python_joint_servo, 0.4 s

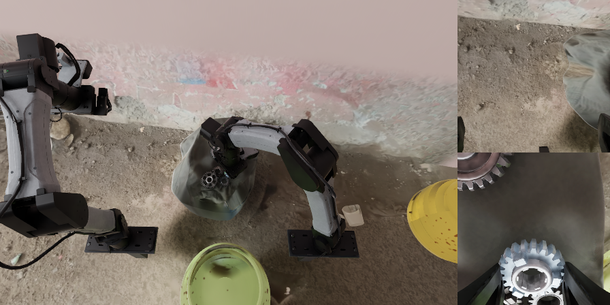R joints 51 118 82 -55 0 102, 235 -21 22, -2 -1 -100, -78 -62 2, 44. L joints 14 78 97 -83 7 12, 281 357 307, 46 -1 -89, 0 -100 1, 98. Camera -171 -13 886, 49 0 -87, 2 -100 1
right.servo_j([0.886, 2.060, 1.429, -0.960, -0.005, 1.784])
right.gripper.move(0.044)
left.servo_j([0.237, 1.362, 1.701, -1.446, 0.118, 0.210])
left.gripper.move(0.098)

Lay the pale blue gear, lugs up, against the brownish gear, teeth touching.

right.servo_j([0.834, 2.027, 1.492, -1.038, 0.001, 1.444])
right.gripper.move(0.031)
